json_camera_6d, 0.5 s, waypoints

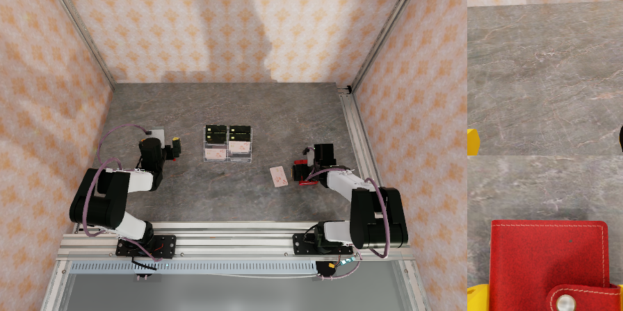R 293 62 1013, -4 1 100, 100 -8 5, 81. L -282 -58 1006, -8 -58 81, 100 -4 6, 93. Camera 943, 0 -49 -87
{"right": {"position": [0.293, 0.062, 1.013], "rotation": [-0.083, -0.997, 0.005, 0.996, -0.082, 0.045], "gripper": 0.081}, "left": {"position": [-0.282, -0.058, 1.006], "rotation": [-0.001, -0.813, -0.582, 0.997, -0.045, 0.061], "gripper": 0.093}}

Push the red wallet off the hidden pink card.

{"right": {"position": [0.292, 0.065, 1.021], "rotation": [-0.107, -0.994, -0.010, 0.992, -0.107, 0.059], "gripper": 0.078}, "left": {"position": [-0.282, -0.058, 1.006], "rotation": [-0.001, -0.813, -0.582, 0.997, -0.045, 0.061], "gripper": 0.093}}
